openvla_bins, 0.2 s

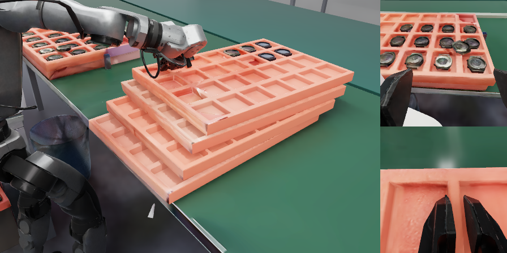R -70 -160 907, -43 22 88, 83 -28 47, 13. L -569 -296 1011, 69 -12 71, 69 40 -60, 80. Camera 460, 1 -84 -53

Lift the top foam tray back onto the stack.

128 127 127 127 128 128 86 128 128 128 128 128 128 255
